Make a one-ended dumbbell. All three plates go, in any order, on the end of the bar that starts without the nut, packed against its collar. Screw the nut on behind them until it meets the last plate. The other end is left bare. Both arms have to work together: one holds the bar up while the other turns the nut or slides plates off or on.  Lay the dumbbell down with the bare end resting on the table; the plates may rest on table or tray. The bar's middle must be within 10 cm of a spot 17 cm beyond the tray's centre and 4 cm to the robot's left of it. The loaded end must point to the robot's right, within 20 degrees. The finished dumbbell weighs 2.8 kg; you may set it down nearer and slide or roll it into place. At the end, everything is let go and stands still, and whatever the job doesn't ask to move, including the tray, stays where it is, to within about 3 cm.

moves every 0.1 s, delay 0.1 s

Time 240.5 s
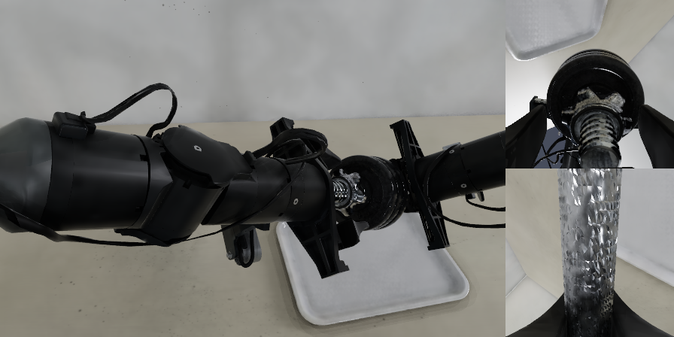C542 R536591334432568529518554418021 L524574319569555546460476589075

R496488504501501503490 L502496504482486488466
R496488504501501503490 L501496506543530528466
R496488504501501503490 L501497506582560554479
R496488504501501504490 L502498504596572564500
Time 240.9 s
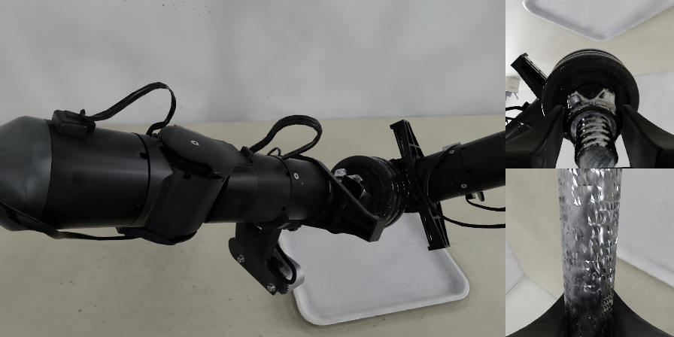C542 R536591334432568529518554418021 L524574320569555547453484587046

R496488504502501503490 L503498503600575566500
R496487504502501503490 L503498502601575567500
R495488504502501503490 L503499501601576568505
R495488504502501503490 L503500501602577568500
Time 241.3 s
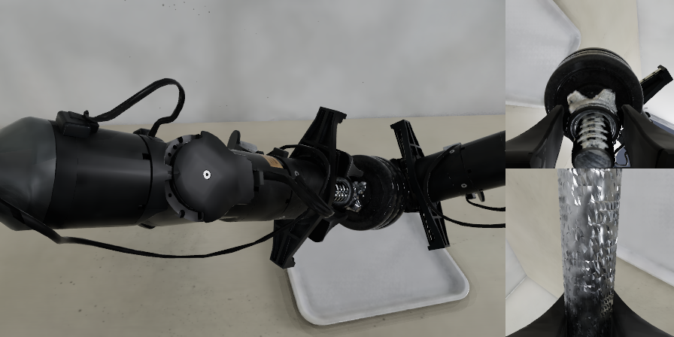C542 R536591334432568529518554417021 L524574320568556547555418517046

R496488504502501503490 L502500500591568561500
R496488504502501503490 L502500501580560554500
R496488504501501503490 L502500501572554548500
R496488504501501503490 L502500502568551545500
